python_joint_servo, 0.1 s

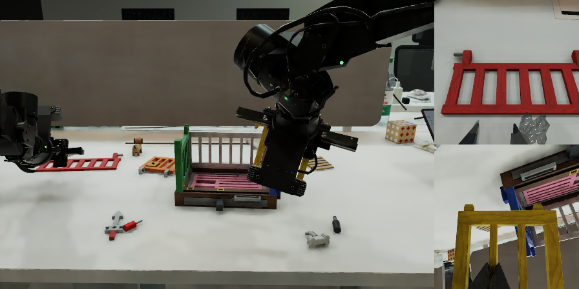R joints 50 87 65 -39 38 -116, 312 -102 148, 70 -10 -71, 33 92 20, 6. L joints 9 117 65 24 5 3, 548 381 47, 86 6 -50, 6 -100 -1, 25. Camera -228 17 343, 95 0 -32, 0 -100 0
right.servo_j([0.873, 1.510, 1.140, -0.687, 0.659, -2.020])
right.gripper.move(0.006)
left.servo_j([0.164, 2.047, 1.132, 0.420, 0.082, 0.058])
left.gripper.move(0.025)

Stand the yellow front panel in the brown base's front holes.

right.servo_j([0.884, 1.702, 1.258, -0.516, 0.696, -2.280])
right.gripper.move(0.000)
left.gripper.move(0.026)
